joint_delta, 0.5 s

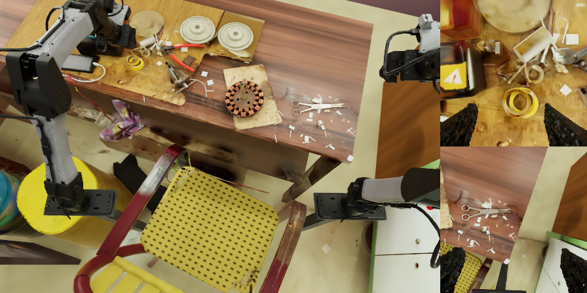R joints -13 78 98 -84 -6 -13, 277 -454 298, 44 1 -90, 2 -100 0, 94. L joints -11 127 112 -51 0 0, 523 317 105, 41 -8 -91, -18 -98 0, 67. Camera -157 -10 888, 36 0 -93, 1 -100 1

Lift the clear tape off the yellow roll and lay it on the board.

L491515481501499494499
